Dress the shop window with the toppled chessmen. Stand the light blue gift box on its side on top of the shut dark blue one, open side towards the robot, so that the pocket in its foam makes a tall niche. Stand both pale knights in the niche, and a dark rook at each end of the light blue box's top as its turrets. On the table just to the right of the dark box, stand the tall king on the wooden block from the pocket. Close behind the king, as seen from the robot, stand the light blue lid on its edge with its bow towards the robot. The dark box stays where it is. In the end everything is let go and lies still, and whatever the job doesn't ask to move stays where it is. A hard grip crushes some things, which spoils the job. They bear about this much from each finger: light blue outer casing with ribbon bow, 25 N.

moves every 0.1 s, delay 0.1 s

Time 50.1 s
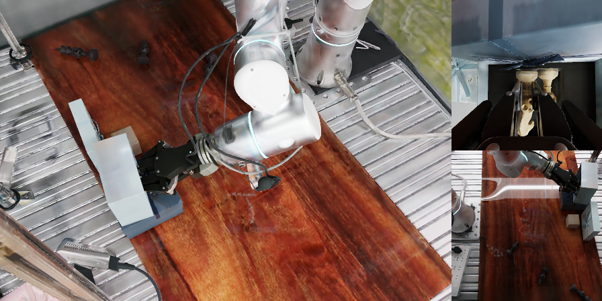C562 R449720346412546487485500599013e515573427

R495502497499500500514
R499501498500500500510
R501501499500499500510
hold
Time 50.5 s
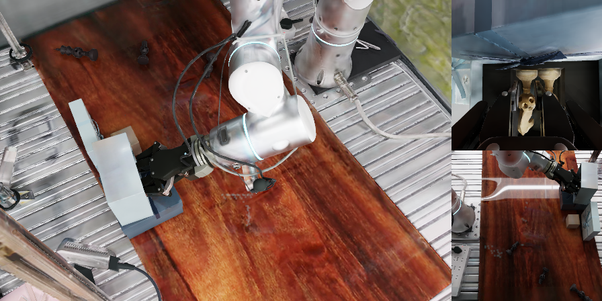C562 R447720345412545486485500599023e514574427

R507500501
R513499501
R522494499
R529490498
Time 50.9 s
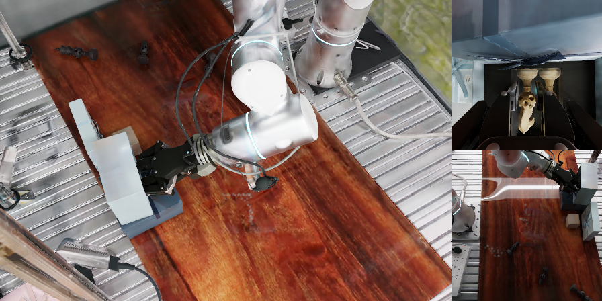C562 R449720346412545487485500599023e516573427

R535484501499499499500
R538481506498500498500
R522486529497508491500
R506494550496516484500
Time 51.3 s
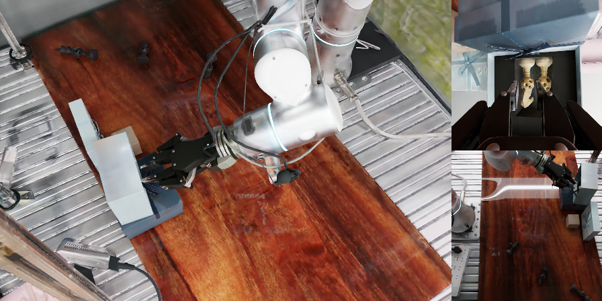C562 R460715349414549488488502599023e523567431

R491496565494522482500
R491500568493523481500
R490503569492525481508
R488503569491526482508
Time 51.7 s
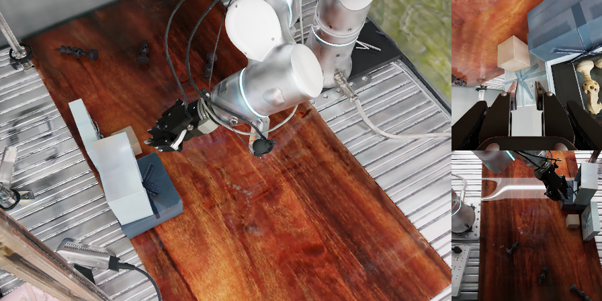C562 R459716375430571508520509598023e536559447

R487503565489527484511
R486503564488528484500
R484504563488528485507
R481503560487529486500
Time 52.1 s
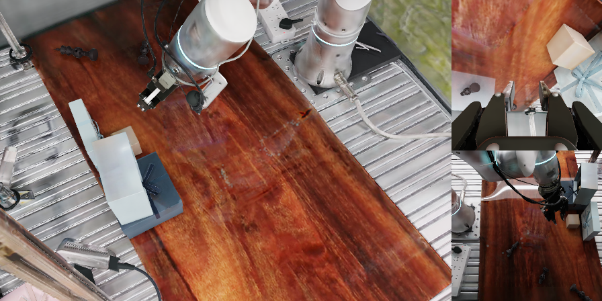C562 R455719403458589519559511580034e544556457

R482504557486528487508
R480504557485529488500
R482504560485528489506e493506520
R484504564485528489500e492508523
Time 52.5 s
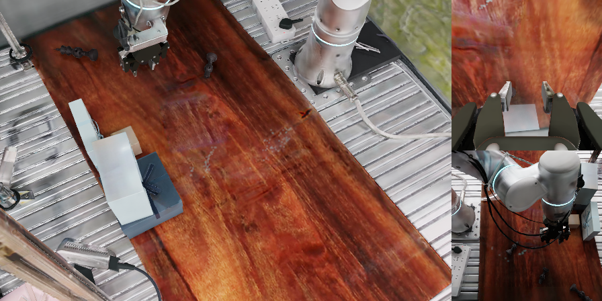C562 R449722429484598512588509547042e543557465

R485503567486526491500
R484502569485525492500
R488508555487519494500
R491514542489515497500
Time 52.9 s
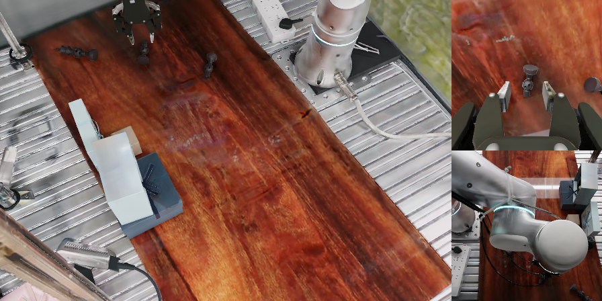C562 R446725455499600494599501513045e541561476

R498519520494507498500
R500521507498503499500
R499513496
R502507497
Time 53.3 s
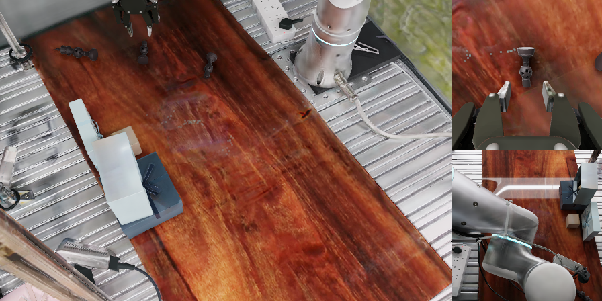C562 R444731464500599487600500503045e537565483

R501502499
hold
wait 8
R502506499
R504513498499500499500
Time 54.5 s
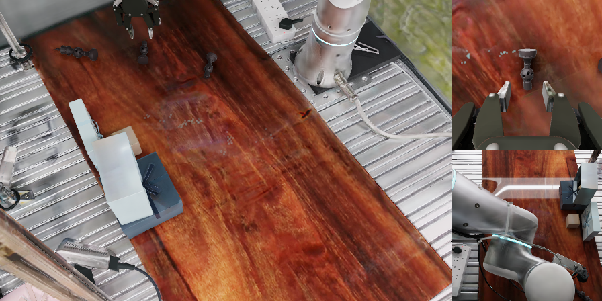C562 R444732463500599487600500503045e536566484

R507523499
R506529500
R505529500
R504527500
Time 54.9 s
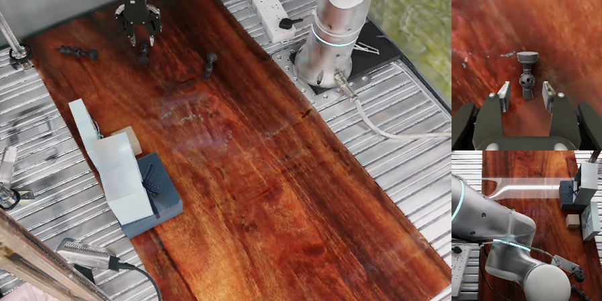C562 R445740462500599486600500504045e531569485

R500518501
R498510500501500500500
R496503500501500501470
R498501500500499501470
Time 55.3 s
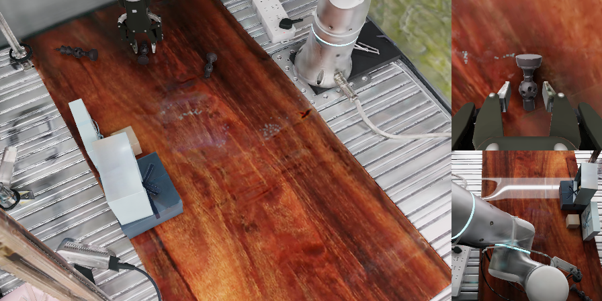C562 R444746462501599486600500504044e526572486

R499498502500500500471
R498496503501500501487
R497485500500501501490
R497476496500501500490
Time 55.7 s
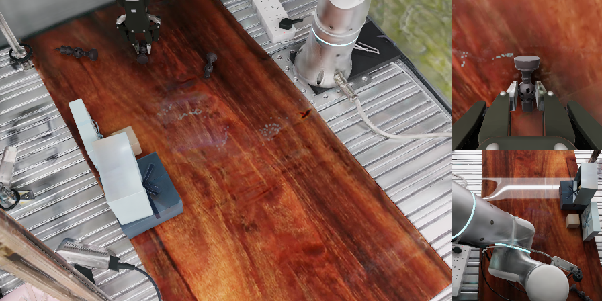C562 R444745462500599487600501504025e527572485

R492466481495510496490
R486460466490520492490
R483458456488528488490
R485459451487533484490
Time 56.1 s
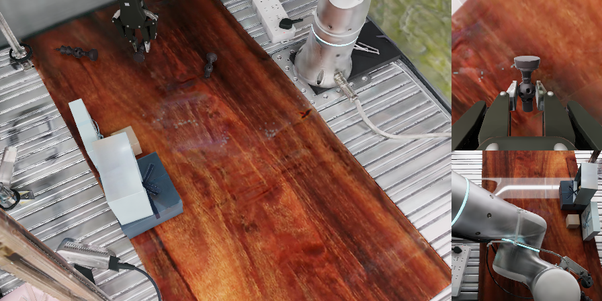C562 R444734453507597477598489481025e530569485

R488461447487534480490
R490463447488533478490
R489462446489531476490
R491463446490530474490
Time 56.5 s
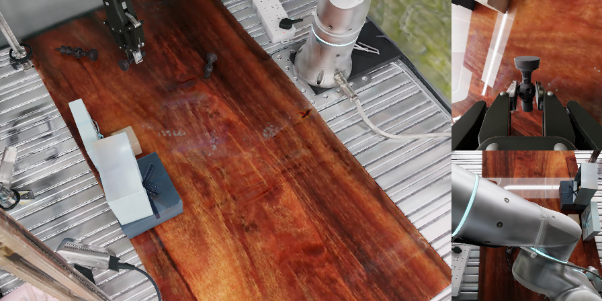C562 R444721431520587454566454441025e527572485

R491463446492528472490e477513495
R493463446493526469490e477514494
R492464447494524468490
R492466450495523467490
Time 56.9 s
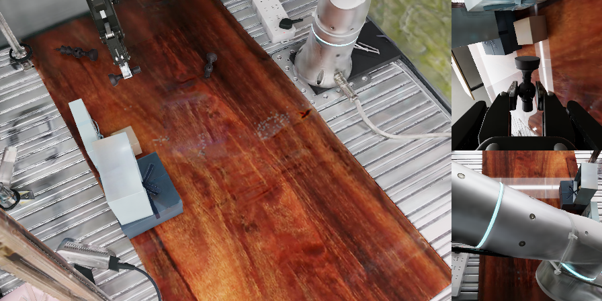C562 R445706407532568435509429430025e519577484

R494465449496520464490
R496465448496518463490
R495465446497516463490
R497466448498513461490
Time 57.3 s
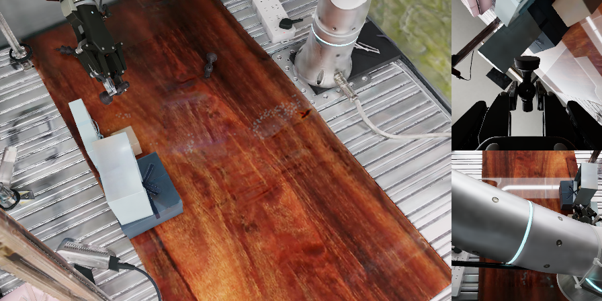C562 R444692385541544420448440439025e509585483

R498465447498510460490
R497464447498508460490
R499474453499505467490
R503483459499502473490
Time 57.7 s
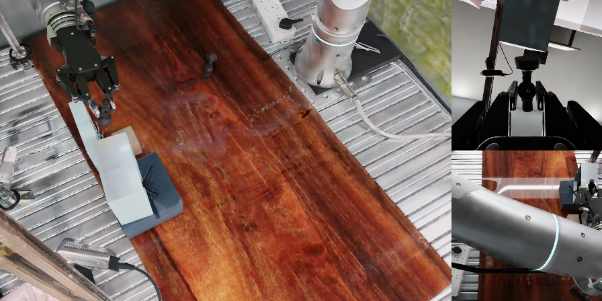C562 R443678363546518413414483451025e499595480

R506500472499500483490
R507515483498500493490
R503515493
R500512498500500500490e496504494
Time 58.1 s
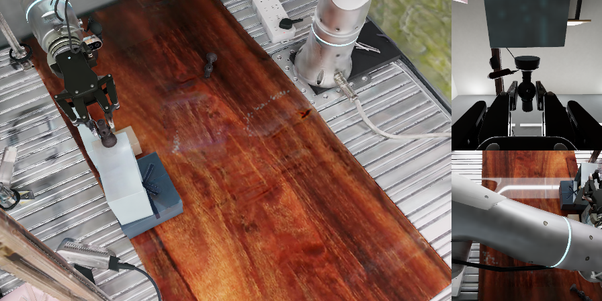C562 R445679353548507412412501452025e494601477

R498505499e498500494
hold
R500497501
R500497501
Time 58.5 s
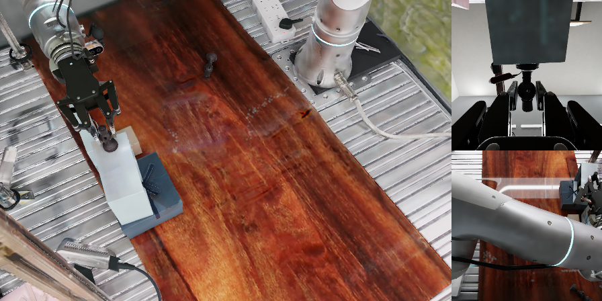C562 R445683352547508412412501453025e493602476

R501497501
R501497501
R501497501
R501497501
R501497501
R500497500
R500498500
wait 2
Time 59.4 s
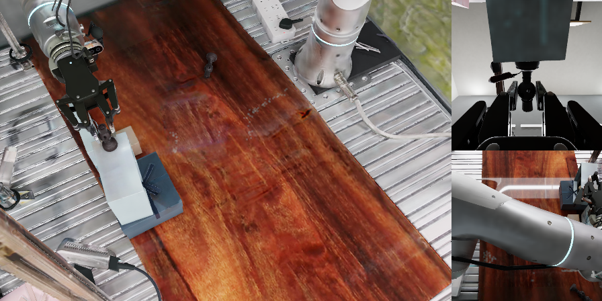C562 R445682353547507412412501452025e493602476

hold
R501499500500500500517
R501499500500500500517
R501500500500500500517
R500501501500500500508
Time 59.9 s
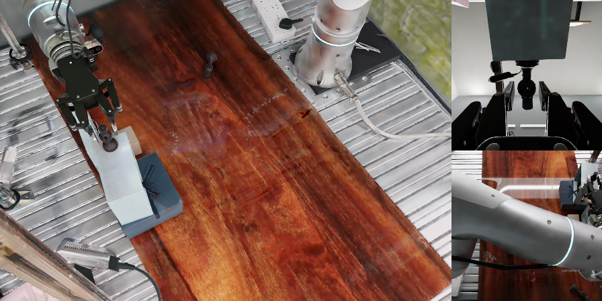C562 R445682353548507412412500452038e493602476

R496501506
R493500511
R486498523501500504500
R483494533502500507500
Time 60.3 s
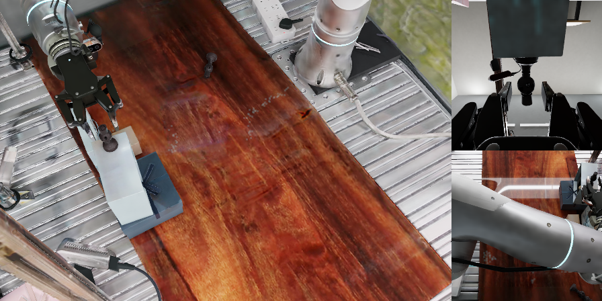C562 R444681355548508413412500452042e493601476

R496498537504495517500
R512505536507490526500
R524509533508484530500
R530514533508481531500
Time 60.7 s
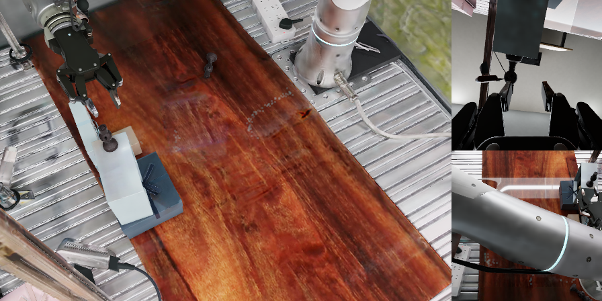C562 R445683371552527419421478442042e499594477

R532519533508479529500
R533522534509477528500
R534523534509475526500
R536522534508473525500
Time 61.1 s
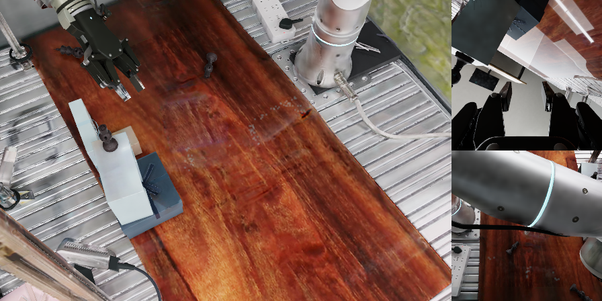C562 R456692386555560442459458419042e510579471

R537523535508470522500
R539524535509469520500
R538525534509467517500
R541526537511466515500
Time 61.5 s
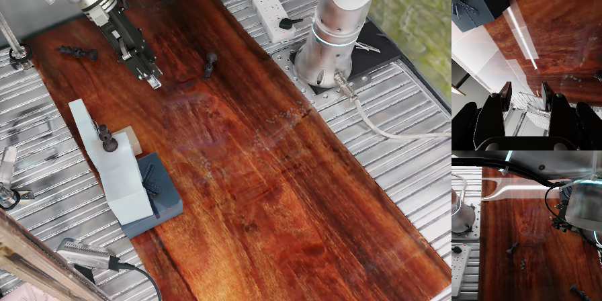C562 R466701403550583473513463408042e524566465

R540527537511465512500e533480481
R542527538512464509500
R540528541513464506500
R541528543514464504500
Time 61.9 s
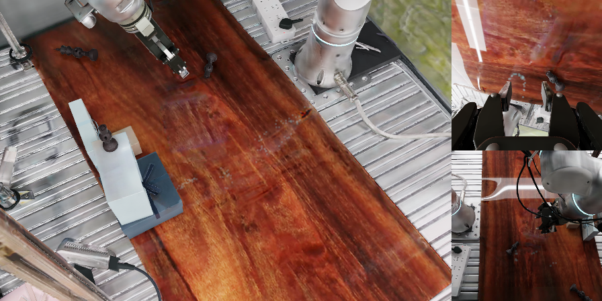C562 R478711419537592510563483424042e536559459

R542529541514464501500
R544530541515463498500
R537533539514469497500
R532534535513475496500
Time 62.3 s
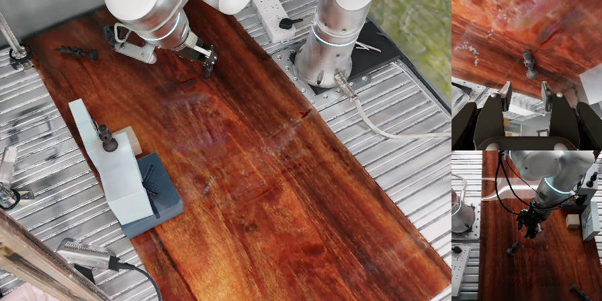C562 R489721436520588544593498463042e541557455

R515530523508486499500
R502527511502493501500
R497515504
R502506502
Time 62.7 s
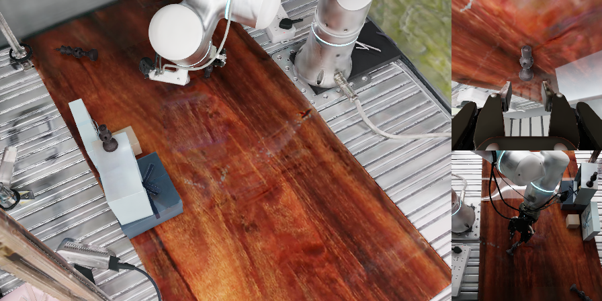C562 R492731443510583555598500481042e536558453

R500502498
R499501497
R499501498
hold
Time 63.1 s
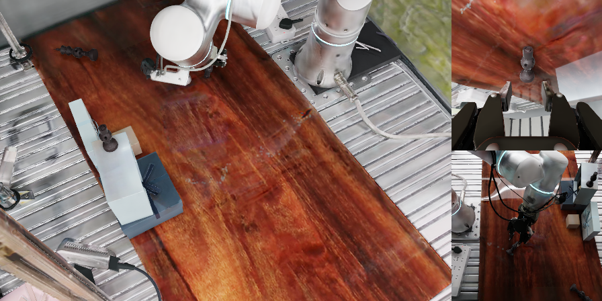C562 R492732444510583554598500481042e535559453

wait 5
R503505501500500499500
R505511503
R507519508501501498500
R509525512
R506527512
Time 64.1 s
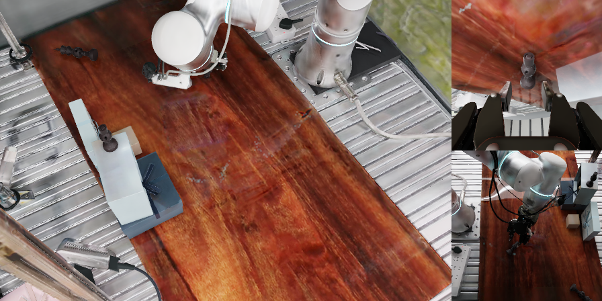C562 R493737445511583554598500481042e531561452

R505525512
R501517508500500500500
R500510504
R499504501500500501473
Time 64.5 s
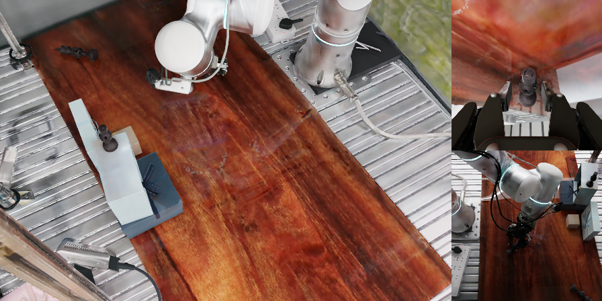C562 R493745448511583554598500481042e524565452

R499502499500500501473
R497498499500500501474
R495495500500500501490
R492482497500499503490
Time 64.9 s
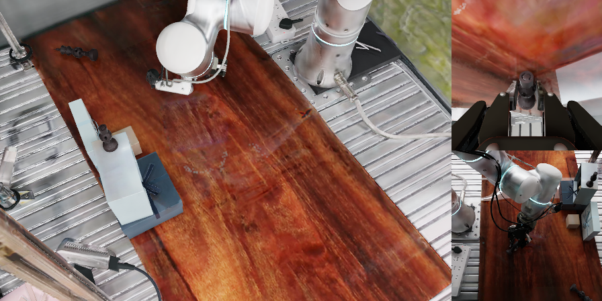C562 R492746447510583554598501481025e525564452

R490469495499499504490
R487459478499502511490e542479505
R486455464498506517490e546480501
R485455448496507521490
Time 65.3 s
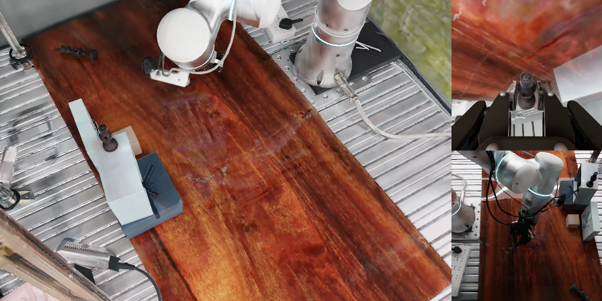C562 R489734442503585553597511477025e535559453

R484455444495509524490
R484457441493509524490
R484459441492510524490
R483461441491511524490
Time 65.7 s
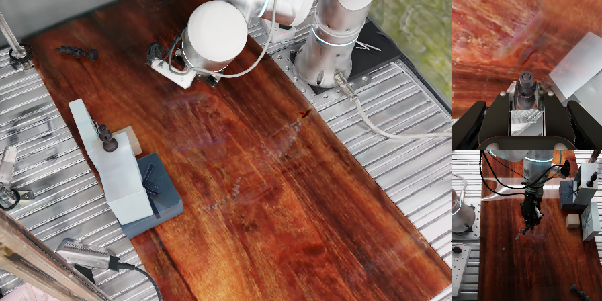C562 R483718420482587546582539458025e551553451

R483461441490510524490
R483462441488510523490
R483464441487510522490
R482466440486510522490
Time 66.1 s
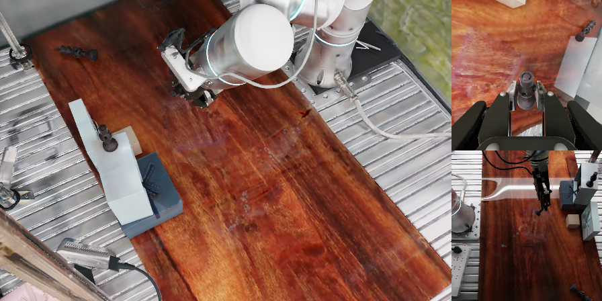C562 R476704396460584537555554437025e558552450

R482467440485510522490
R481469441483510521490
R480471442482510520490
R478472443481510519490
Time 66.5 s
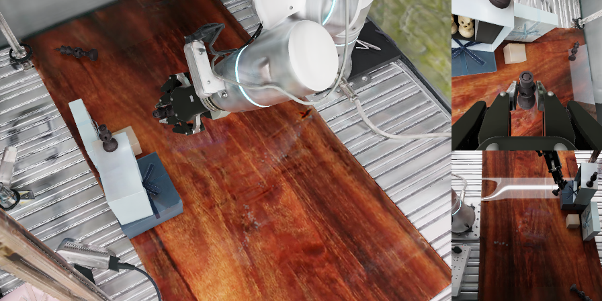C562 R468690371439575525525548416025e556552447

R478473441480509519490
R476474441478508518490
R477476440477507518490
R478487453481506514490
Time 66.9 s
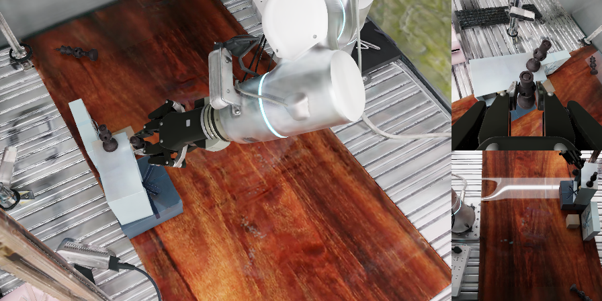C562 R460679345422561511502520402025e548554440

R481499463486503511490
R482512483492502507490
R486523496498501503490
R491518501500501502490e492506486
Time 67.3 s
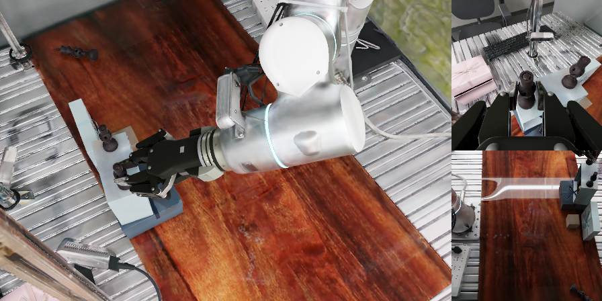C562 R453679331414551503497500400025e540558432

R496510500500500502490e497503490
R498501499
R499502502
hold
